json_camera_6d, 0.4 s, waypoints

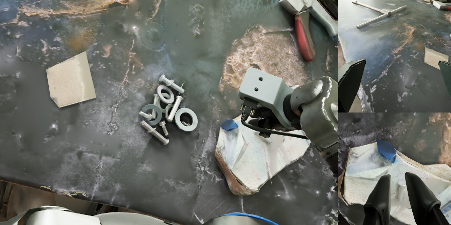R 148 13 762, -46 19 87, 40 -83 39, 17. L -282 -63 508, 54 -60 59, 65 74 16, 82. Camera 705, 39 -9 -92
{"right": {"position": [0.148, 0.013, 0.762], "rotation": [-0.791, -0.530, -0.305, 0.404, -0.827, 0.390], "gripper": 0.017}, "left": {"position": [-0.282, -0.063, 0.508], "rotation": [0.535, -0.301, -0.789, 0.650, 0.744, 0.156], "gripper": 0.082}}

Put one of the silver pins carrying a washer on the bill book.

{"right": {"position": [0.035, -0.046, 0.734], "rotation": [-0.773, -0.478, -0.417, 0.402, -0.877, 0.261], "gripper": 0.017}, "left": {"position": [-0.282, -0.063, 0.508], "rotation": [0.535, -0.301, -0.790, 0.649, 0.745, 0.156], "gripper": 0.082}}
